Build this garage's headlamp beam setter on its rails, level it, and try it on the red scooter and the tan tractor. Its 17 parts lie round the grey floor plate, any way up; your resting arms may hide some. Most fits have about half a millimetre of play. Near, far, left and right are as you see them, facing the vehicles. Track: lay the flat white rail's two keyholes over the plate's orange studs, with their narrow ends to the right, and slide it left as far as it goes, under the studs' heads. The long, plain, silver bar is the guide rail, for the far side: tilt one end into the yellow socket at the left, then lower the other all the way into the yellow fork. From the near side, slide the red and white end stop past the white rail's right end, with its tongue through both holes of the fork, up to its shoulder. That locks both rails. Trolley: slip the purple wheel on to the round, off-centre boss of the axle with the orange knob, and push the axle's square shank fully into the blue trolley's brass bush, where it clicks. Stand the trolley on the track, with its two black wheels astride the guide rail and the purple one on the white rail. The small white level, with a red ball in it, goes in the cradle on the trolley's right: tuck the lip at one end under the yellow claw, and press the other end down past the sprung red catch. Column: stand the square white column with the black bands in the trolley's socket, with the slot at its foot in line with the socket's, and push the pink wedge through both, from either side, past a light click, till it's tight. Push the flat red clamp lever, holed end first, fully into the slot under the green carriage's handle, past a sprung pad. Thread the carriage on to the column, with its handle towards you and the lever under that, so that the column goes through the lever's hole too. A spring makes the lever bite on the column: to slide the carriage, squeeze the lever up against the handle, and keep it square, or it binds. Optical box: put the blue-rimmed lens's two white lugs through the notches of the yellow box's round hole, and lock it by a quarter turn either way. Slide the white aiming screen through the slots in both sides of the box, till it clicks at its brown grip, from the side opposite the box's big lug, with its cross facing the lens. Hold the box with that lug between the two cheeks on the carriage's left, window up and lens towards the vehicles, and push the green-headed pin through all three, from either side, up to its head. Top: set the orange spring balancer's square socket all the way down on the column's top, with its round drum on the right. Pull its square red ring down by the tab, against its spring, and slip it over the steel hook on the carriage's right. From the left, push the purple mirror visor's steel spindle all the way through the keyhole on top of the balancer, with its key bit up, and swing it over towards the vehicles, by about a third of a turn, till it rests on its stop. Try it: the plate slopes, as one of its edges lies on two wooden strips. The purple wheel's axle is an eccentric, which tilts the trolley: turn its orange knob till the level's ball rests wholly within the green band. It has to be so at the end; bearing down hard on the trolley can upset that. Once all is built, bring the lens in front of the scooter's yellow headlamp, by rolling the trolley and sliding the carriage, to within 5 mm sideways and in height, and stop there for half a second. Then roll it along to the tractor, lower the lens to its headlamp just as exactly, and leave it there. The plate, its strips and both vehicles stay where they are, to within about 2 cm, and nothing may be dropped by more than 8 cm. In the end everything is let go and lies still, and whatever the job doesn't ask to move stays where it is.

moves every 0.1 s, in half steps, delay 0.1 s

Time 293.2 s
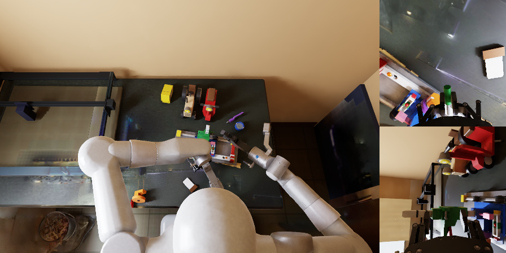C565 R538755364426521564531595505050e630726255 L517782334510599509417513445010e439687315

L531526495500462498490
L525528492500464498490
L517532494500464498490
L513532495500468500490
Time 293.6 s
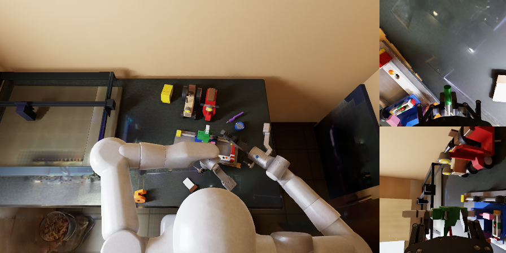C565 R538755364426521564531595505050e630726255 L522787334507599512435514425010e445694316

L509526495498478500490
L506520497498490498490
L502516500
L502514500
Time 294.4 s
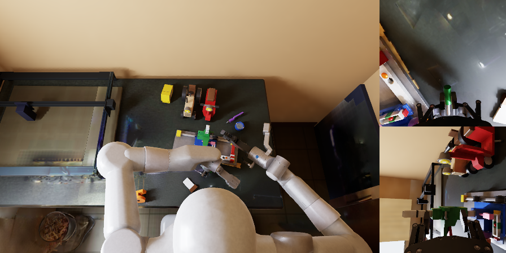C565 R538755364426521564531595505050e630726255 L524795333506599512446513417010e447701316

L500512498
L500508500
L502504500
hold
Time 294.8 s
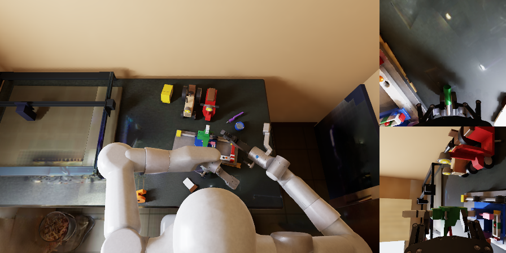C565 R538755364426521564531595505050e630726255 L523797333506599512446513417010e447702316

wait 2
L502500500500500500514
L500500500500500500513
L500500500500500500511
hold
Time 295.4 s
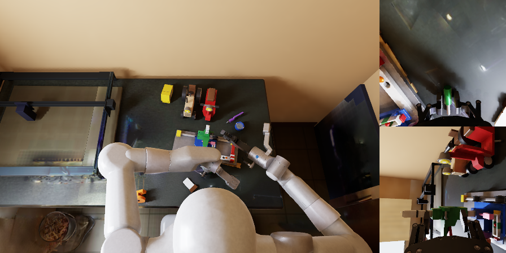C565 R538755364426521564531595505050e630726255 L524797333506599512446513417021e447702316

hold
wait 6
L498476496
L497450494
L498434496
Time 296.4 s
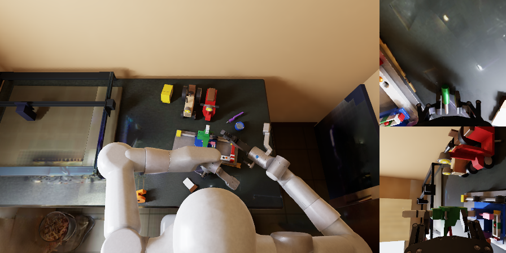C565 R538755364426521564531595505050e630726255 L523794332506599511446513417022e447701316

L498434498
L500460500
L500482504
L500496500
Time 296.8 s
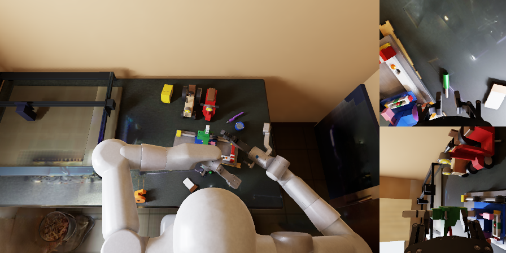C565 R538755364426521564531595505050e630726255 L523785331506599512446513417022e445695316

hold
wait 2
L475490488492508497523
L448484475485514493523
L451486483489510493516
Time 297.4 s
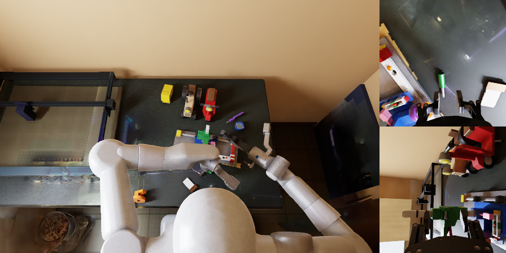C565 R538755364426521564531595505050e630726255 L520784329508599508443511419035e441694315

L452486481488508495500
L446482473486512495500
L448484481488510495500
L454492480488510495500
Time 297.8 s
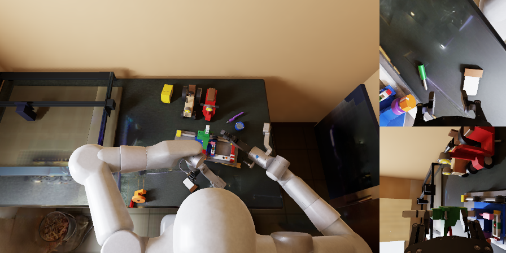C565 R538755364426521564531595505050e630726255 L510781325513599498437506423045e429692311

L460498478488510495500
L463502482490508495500
L473502485492506495500
L481502490494504497500e489484493
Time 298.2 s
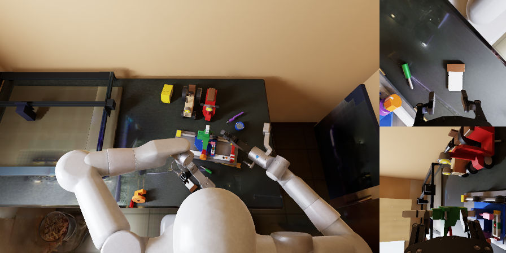C565 R538755364426521564531595505050e630726255 L503780321516598490432503427045e421690307

L491508491494504499500e498486500
L494512497496504500500
L496514496496504498500
L495514493494504497500
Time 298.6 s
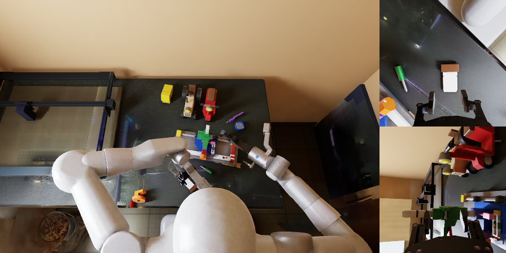C565 R538755364426521564531595505050e630726255 L501781319517597485430502429045e420689306

L494514495494504499500
L494514495
L497512494496502498500
L498508496e504492502
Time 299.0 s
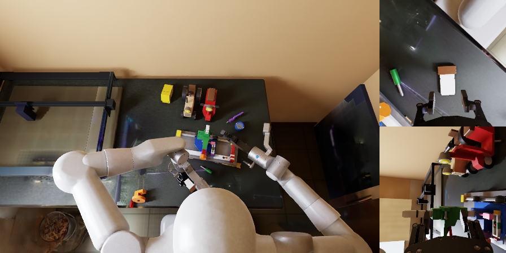C565 R538755364426521564531595505050e630726255 L500784318518597482428500431045e420690306

L498504500e504490504
L498500504
hold
hold
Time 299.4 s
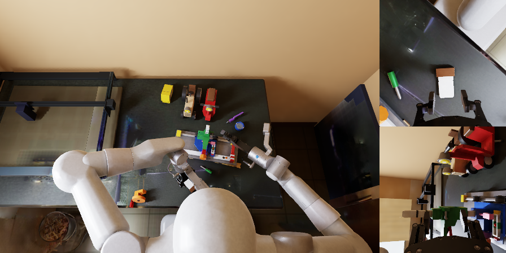C565 R538755364426521564531595505050e630726255 L500785317519596481428500431045e420690306

L504520500
L506536497
L505540488
L505534488
L503522494
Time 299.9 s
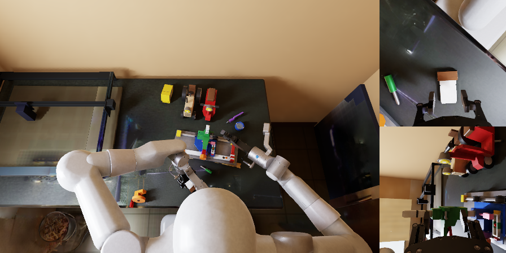C565 R538755364426521564531595505050e630726255 L501790317519596481428501431045e421692307

L501518494
L500518496
L501518494
L503516494
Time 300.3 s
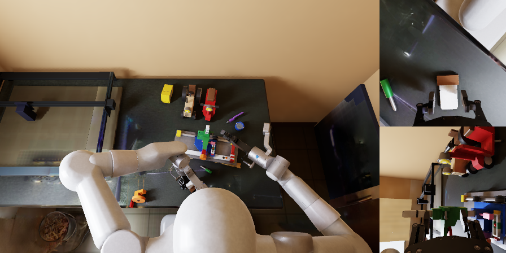C565 R538755364426521564531595505050e630726255 L502793316519596481428501431045e423694308

L502512496
L500512496
L500514496
L500510496
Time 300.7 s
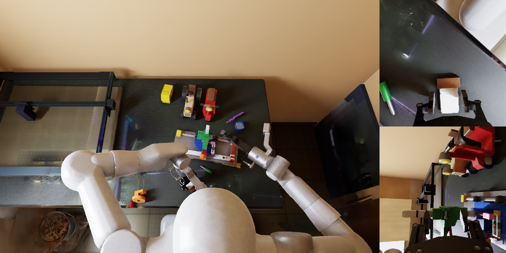C565 R538755364426521564531595505050e630726255 L502795316519596481428501431045e423695308

L500506496
L498506498
L498506498500500502460
L498504498500500502460
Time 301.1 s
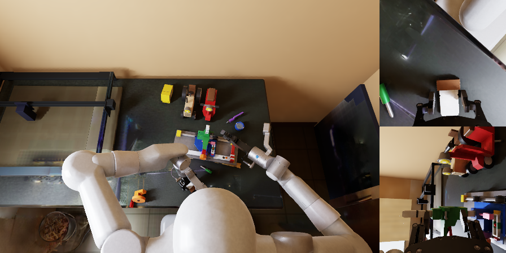C565 R538755364426521564531595505050e630726255 L502796316519596481428501431039e424696308

L500502498500500500466
L498502498500500500469
L498502498500500500469
L498502498500500500469
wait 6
L500468498
L500432498
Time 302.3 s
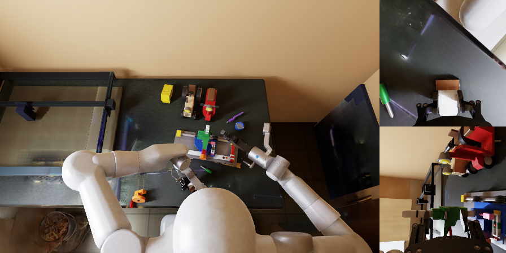C565 R538755364426521564531595505050e630726255 L502796315518596481428500431031e423695308

L503442508
L505476513
L502494504
L502496504
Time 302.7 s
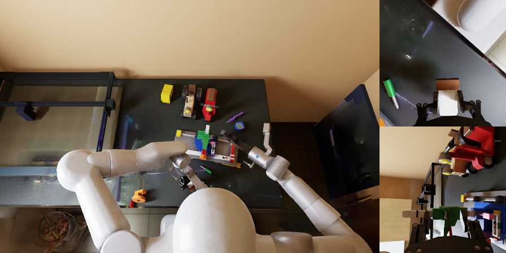C565 R538755364426521564531595505050e630726255 L502789315518596481428500431031e421692307

L502496504
L504496504
L504496504
L502496504
L502496504
L502496504
L502496504
L504496504
L502496504
L502498504
R493504485513492495500 L503490508493488491490
R487510471527486492500 L503484510486476483490
R486520458529484491500 L500482518482470478490
R486526455527484490500 L500482516482472478490
R487526451527484490500 L500482520482472478490
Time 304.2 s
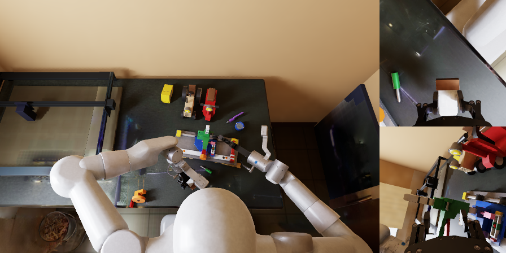C565 R535756359421513560534590526050e630726253 L503785316533591475439500421031e416694303

R489528447527484492500 L500480518482472478490
R487528445527484492500 L498480520482470478490
R487530445529484491500 L500480520482470478490
R485528442529482491500 L498480520482472480490
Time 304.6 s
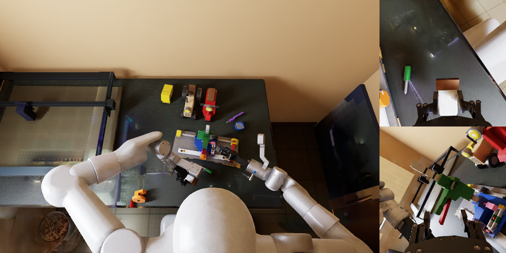C565 R533760348415505552535579550050e630727251 L503781319552581472456497410031e410697297

R483528442527484490500 L500480518482472480490
R481526446529484493500 L500480518482470478490e477526468
R479524446529484493500e489516489 L498482518482470478490e479528466
R478524452529484491500 L498484516482472478490
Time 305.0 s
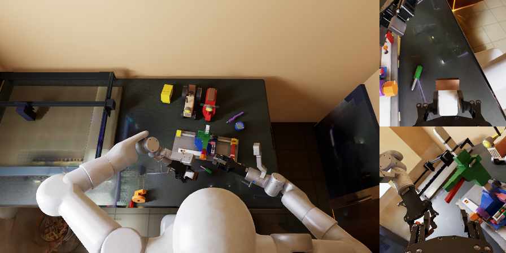C565 R529765337409501542533563570050e630728250 L503777323569568474474489404031e405700291

R478520454529484493500 L498484516482472478490
R476518460529484493500 L497492510489484489490
R473516465527484492500 L498500504496494498490
R482506482516490496500
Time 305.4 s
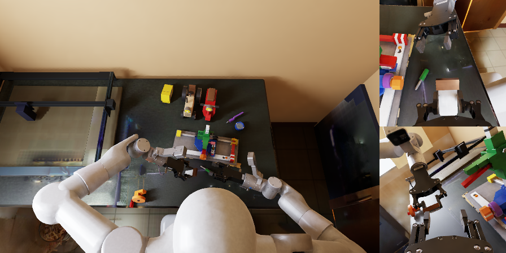C565 R524769328405499531527545585050e627731250 L503774325579557479487482403031e402703287

R483504488516492496500
R479506488520490496500
R477506488518488496500
R486502495510494497500
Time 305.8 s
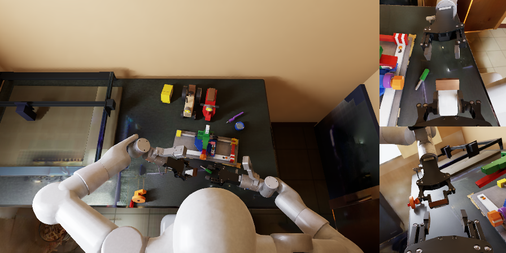C565 R520770325403499523522532592050e626733251 L503774325579557479487482403031e402703287

R490498499508496499500
R488500497508494497500
R484500498510494497500
R486500499510494497500
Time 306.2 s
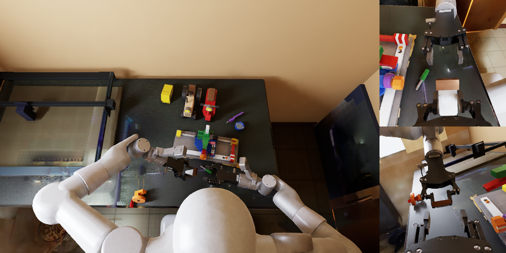C565 R518770324402500520519525595050e624734253 L503774325579557479487482403031e402703287

R486500499510494499500
R486500499510494499500
R490502499506496499500
hold
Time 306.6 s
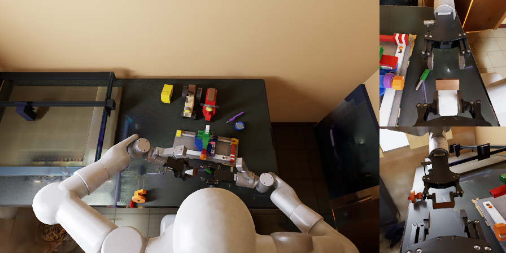C565 R515770324401500516515519597050e623736255 L503774325579557479487482403031e402703287

hold
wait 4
R486502501502502504500
R476502502501502508500
R478502500499500508500
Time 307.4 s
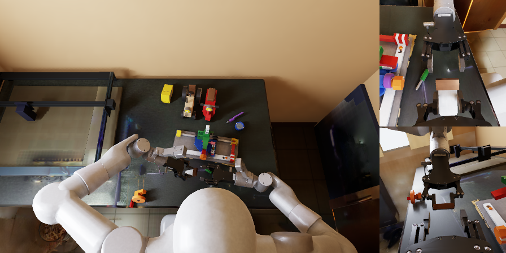C565 R514771324401498516515517597050e622737255 L503774325579557479487482403031e402703287

R482502502
R484500504
R484498504
R486500503
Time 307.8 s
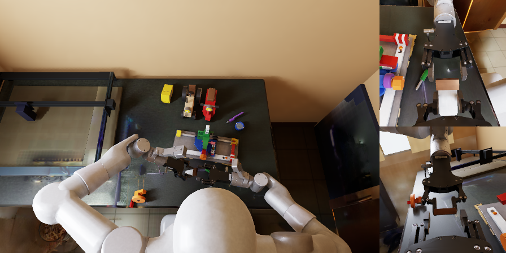C565 R510771325401495516515518597050e619739256 L503774325579557479487482403031e402703287

R486500503
R486500503
R490500503
R496500502
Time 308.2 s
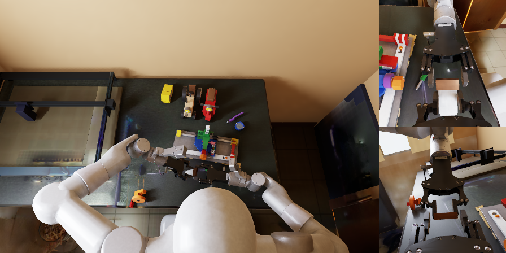C565 R507771325401495516515518597050e617740257 L503774325579557479487482403031e402703287

R498500502500500500460
R500500500500500500460
R500500500500500500462
R500500500500500500464
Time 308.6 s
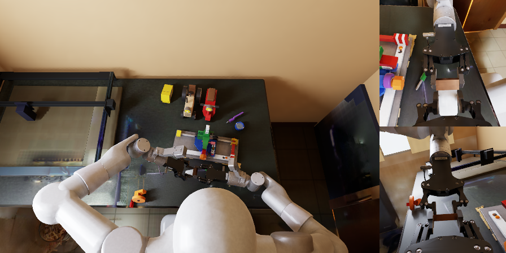C565 R507771325401495516515518597038e617741257 L503774325579557479487482403031e402703287

R500502500500500500464
R500502500498500500464
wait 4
L500500500500500500514
L500500500500500500510
L500500500500500500508
